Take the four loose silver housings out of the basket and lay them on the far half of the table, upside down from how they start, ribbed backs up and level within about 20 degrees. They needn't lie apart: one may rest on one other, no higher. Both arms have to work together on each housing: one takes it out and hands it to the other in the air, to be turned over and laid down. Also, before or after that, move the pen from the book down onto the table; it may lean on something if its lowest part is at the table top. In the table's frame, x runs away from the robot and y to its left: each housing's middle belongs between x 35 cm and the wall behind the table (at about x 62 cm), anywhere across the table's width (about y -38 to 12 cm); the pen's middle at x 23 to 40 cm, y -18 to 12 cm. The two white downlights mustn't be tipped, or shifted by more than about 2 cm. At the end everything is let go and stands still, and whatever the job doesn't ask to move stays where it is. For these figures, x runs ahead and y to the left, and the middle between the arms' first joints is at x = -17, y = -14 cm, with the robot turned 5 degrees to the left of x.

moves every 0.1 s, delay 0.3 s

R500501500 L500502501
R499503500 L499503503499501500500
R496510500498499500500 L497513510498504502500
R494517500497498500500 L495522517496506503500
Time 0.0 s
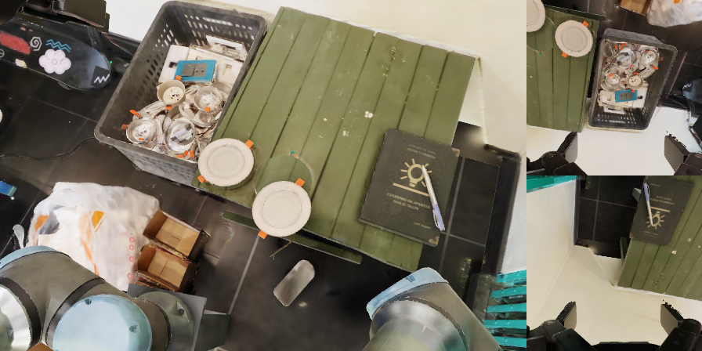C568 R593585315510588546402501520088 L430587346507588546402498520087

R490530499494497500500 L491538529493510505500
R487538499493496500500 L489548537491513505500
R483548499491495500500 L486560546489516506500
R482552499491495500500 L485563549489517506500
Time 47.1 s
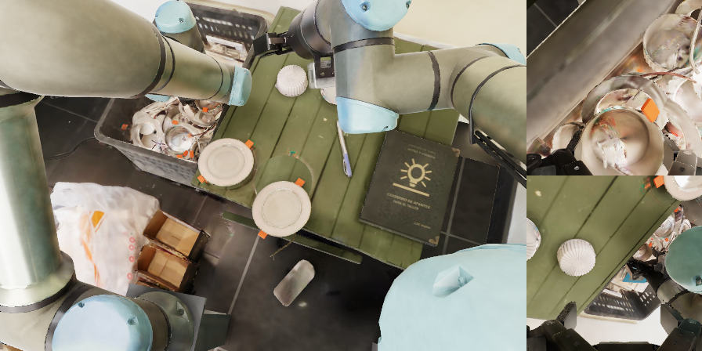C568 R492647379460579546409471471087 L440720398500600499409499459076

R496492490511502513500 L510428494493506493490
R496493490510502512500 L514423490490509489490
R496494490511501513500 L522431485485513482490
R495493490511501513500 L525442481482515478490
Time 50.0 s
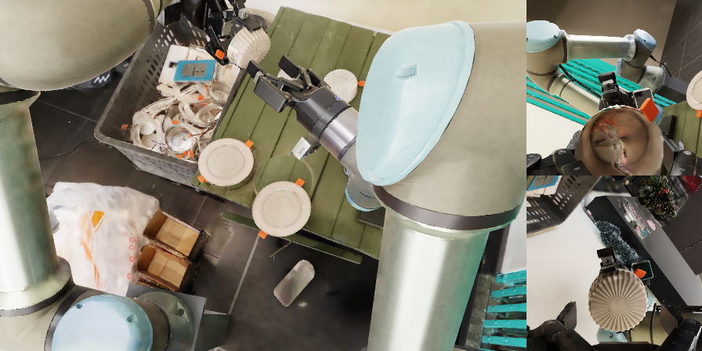C568 R483633364434497575442439447087 L481633368566504425468592477076

R492500510
R494500507
R497501503
hold
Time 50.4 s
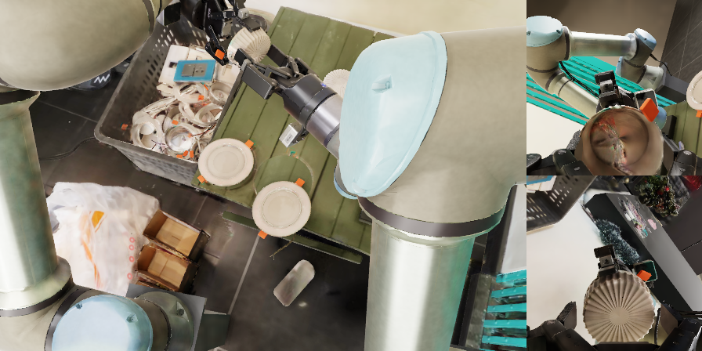C568 R478632370434497575442439446087 L481633368566504425468592477076

R501501500499500500460
R501501500500500500460
R501501500500500500460
R501499500500500500460
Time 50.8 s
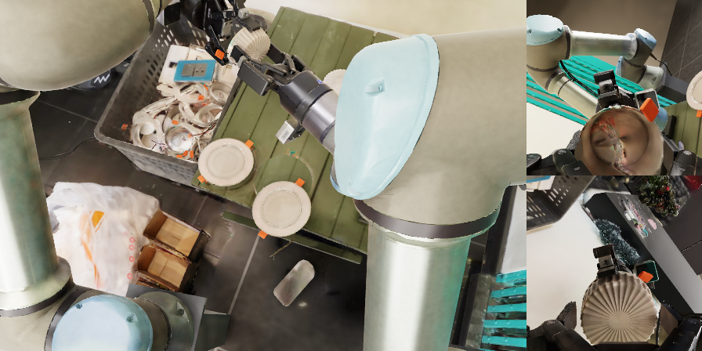C568 R477632371434497575442439446086 L481633368566504425468592477076

R501499500500500500460
R500499500500500500460
R500500501
hold
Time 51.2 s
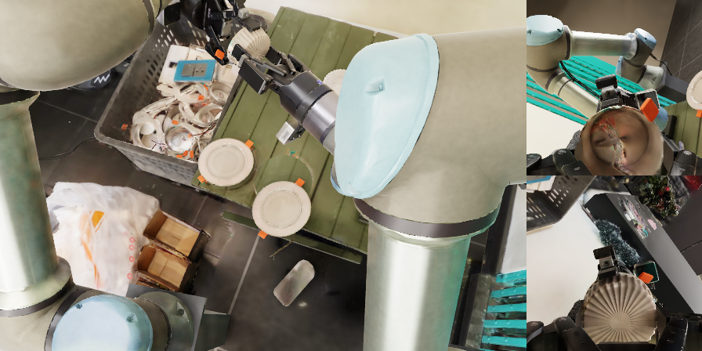C568 R477632371434497575442438447073 L481633368566504425468592477076

L500500500500500500514
L500500500500500500511
R502500499 L493500507500500500511
R502500497 L487500515500500500508
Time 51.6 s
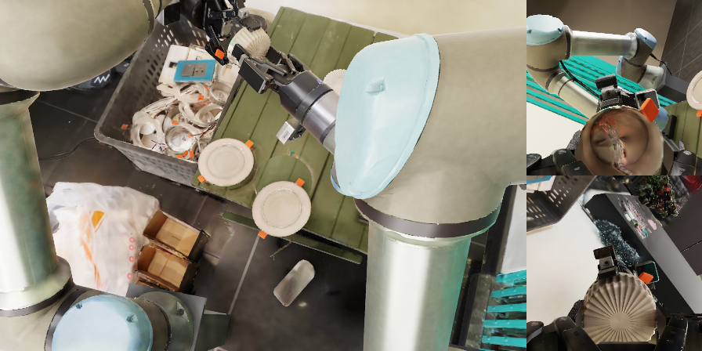C568 R477632371434497575442438447073 L481633368566504425468592477076

R505501494 L477500523
R506501493499500500490 L473501524
R509504498496500497490 L468501521
R509507504493500494490 L468501517
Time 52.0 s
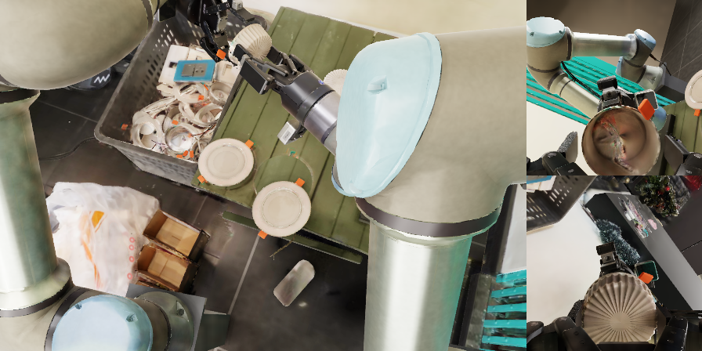C568 R478632371434497575442438447073 L478632371566504425468592477087

R511514516487500488490 L466501514
R512519523483500484490 L466502514
R515524531478500480490 L468502512
R517527533476500478490 L472502511
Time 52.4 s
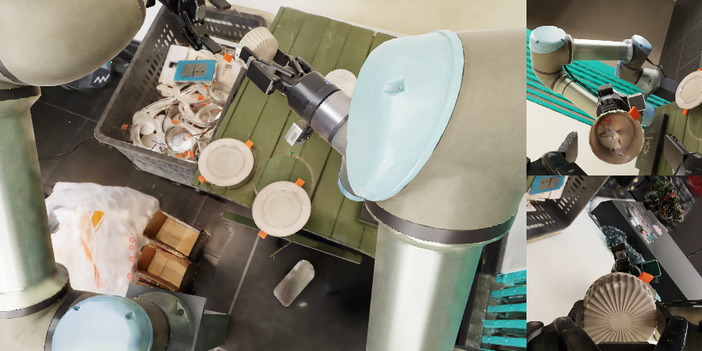C568 R481634371434505575439438451073 L467632378566504425468592477087

R518528535475500477490 L483501507
R518528535475500477490 L492502504
R517528535475499477490 L499502501
R518527535475499477490 L499502501
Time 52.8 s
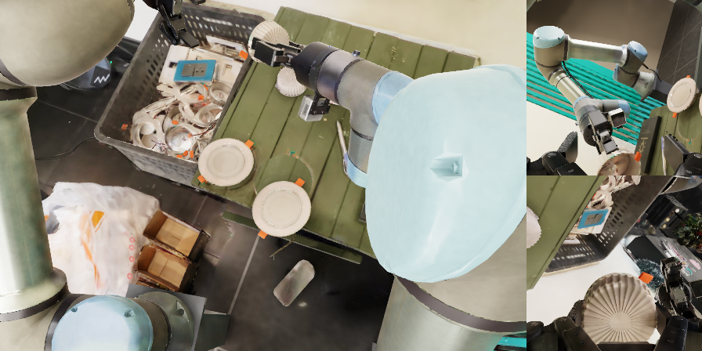C568 R486644382440541569424443468073 L456632382566504425468592477087

R517527535475499477490
R518529534474500477490
R517530534474500477490
R518530534474500477490
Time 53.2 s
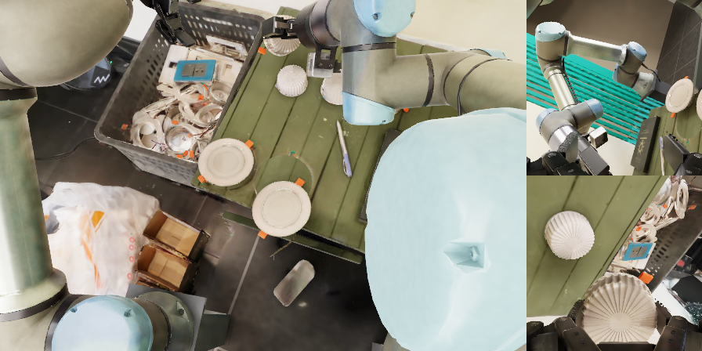C568 R493654395457575549410460483073 L455632383566504425468592477087

R516536532476500479490
R516542529478500481490
R511544520484500486490
R508541515488500489490
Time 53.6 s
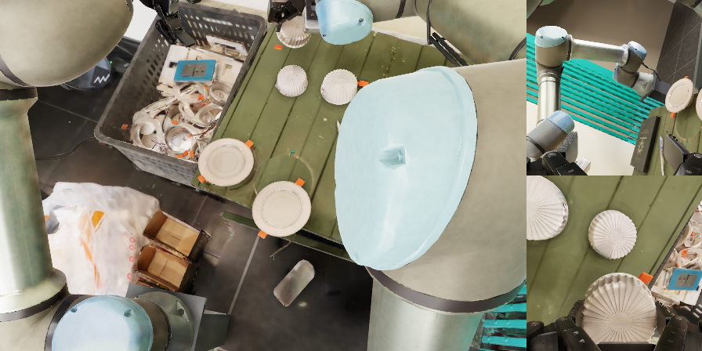C568 R500665407482596521402483493073 L455632383566504425468592477087

R503536506494500495490
R501532504496500497490
R499523500
R500517500
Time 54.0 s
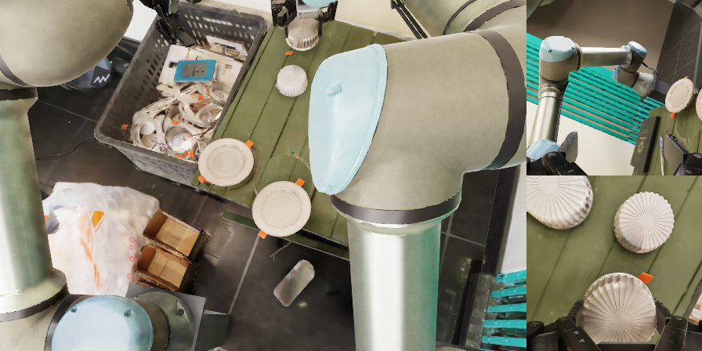C568 R505679415499600502400499494073 L455632383566504425468592477087

R499510499
R499509499
R499506499
R499504499
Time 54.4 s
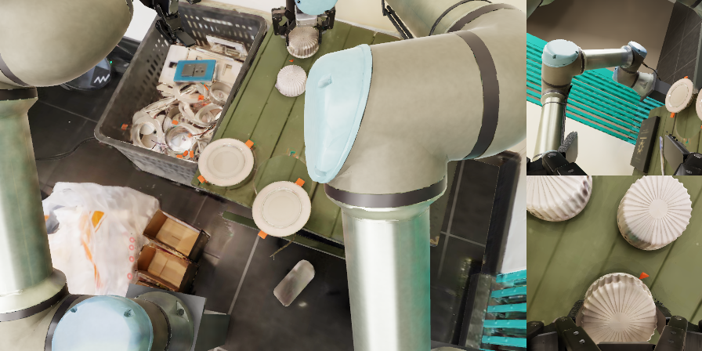C568 R505687415501600499400501494073 L455632383566504425468592477087

R499502499
hold
hold
hold
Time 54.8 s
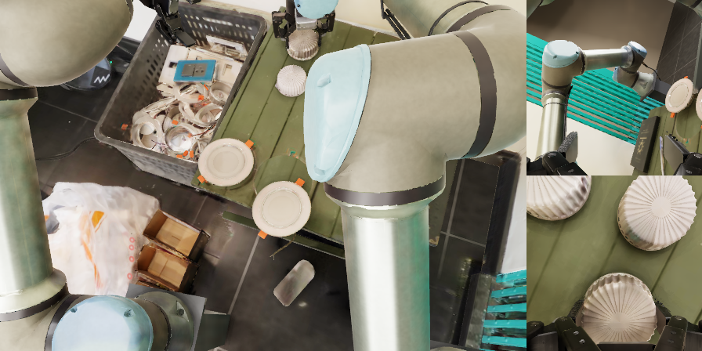C568 R505688415501600499400501494073 L455632383566504425468592477087

R499500500500500500515
R500499500500500500515
R500489500500500500515
R500479500500500500509
R500463501
R500454501
